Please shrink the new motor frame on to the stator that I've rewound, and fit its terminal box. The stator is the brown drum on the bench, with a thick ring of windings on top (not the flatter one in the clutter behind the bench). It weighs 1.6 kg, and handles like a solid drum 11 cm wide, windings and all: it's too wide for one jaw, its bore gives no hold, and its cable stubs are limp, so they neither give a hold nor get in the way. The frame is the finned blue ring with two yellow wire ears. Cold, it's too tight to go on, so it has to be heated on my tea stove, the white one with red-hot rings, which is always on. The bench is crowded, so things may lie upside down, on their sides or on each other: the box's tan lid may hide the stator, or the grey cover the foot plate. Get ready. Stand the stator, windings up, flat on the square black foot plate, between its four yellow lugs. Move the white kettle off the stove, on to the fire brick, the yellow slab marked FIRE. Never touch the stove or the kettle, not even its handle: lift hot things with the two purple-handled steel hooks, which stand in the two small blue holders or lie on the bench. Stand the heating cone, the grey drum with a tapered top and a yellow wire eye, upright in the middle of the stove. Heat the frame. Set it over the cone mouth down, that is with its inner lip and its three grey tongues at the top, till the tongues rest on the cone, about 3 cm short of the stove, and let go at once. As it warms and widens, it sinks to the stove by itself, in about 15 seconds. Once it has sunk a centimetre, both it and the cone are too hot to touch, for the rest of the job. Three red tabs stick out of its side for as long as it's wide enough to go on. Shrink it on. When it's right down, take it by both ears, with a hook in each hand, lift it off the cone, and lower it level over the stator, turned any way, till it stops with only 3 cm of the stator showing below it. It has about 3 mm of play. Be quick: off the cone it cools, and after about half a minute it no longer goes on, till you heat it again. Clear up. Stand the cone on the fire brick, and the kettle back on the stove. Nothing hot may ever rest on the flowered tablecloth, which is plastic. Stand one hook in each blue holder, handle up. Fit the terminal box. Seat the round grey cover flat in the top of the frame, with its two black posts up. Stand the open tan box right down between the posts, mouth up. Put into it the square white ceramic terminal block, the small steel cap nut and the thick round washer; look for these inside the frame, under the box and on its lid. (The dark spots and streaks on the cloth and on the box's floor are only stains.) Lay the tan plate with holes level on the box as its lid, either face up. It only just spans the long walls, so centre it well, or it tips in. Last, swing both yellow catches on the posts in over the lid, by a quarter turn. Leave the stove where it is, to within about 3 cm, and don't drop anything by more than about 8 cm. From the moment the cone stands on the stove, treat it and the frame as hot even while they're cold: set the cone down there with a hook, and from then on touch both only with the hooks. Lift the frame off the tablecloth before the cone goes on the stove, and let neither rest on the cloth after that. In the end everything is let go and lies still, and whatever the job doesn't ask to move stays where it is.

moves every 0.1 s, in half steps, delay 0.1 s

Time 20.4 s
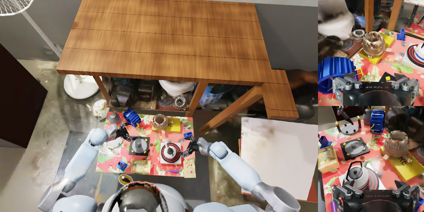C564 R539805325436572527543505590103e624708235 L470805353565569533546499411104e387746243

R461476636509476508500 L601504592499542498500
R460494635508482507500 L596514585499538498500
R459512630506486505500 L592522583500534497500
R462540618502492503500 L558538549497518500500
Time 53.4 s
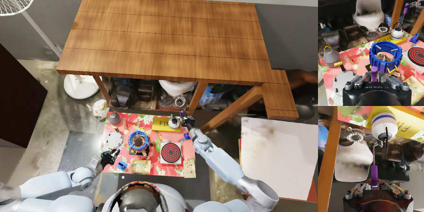C564 R546784375473544586405501470017e616723240 L443789317543568560582499442017e352680239

L442466661506538501490
L444478660503540500490
L445482658504540499490
L441496659506538498490e535564607
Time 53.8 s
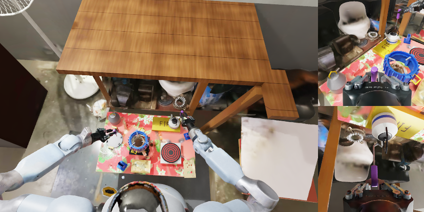C564 R546784375473544586405501470017e616723240 L436783346561566543559498420017e354684247

L440508658505536496490e554578625
L452528615502518499490
L461540573
L480528526
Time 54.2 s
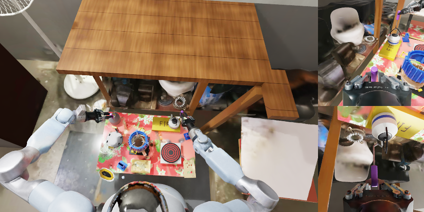C564 R546784375473544586405501470017e616723240 L429785371570564531541499409017e362695266

L494514505
L498504497
L499504496
L499502496
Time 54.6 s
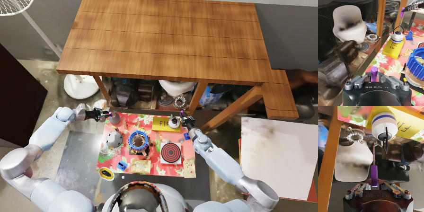C564 R546784375473544586405501470017e616723240 L427787374569565532542500409017e363696269

L499502498
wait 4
L496500511497500500490
L491502525496498501490
L489498541
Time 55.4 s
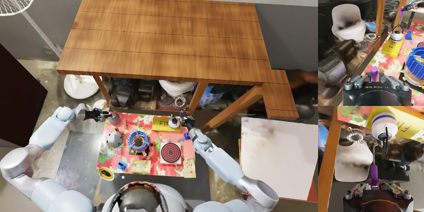C564 R546784375473544586405501470017e616723240 L427788374569565530542498409017e364697270

L489494549
L491480537
L494466522
L496468511
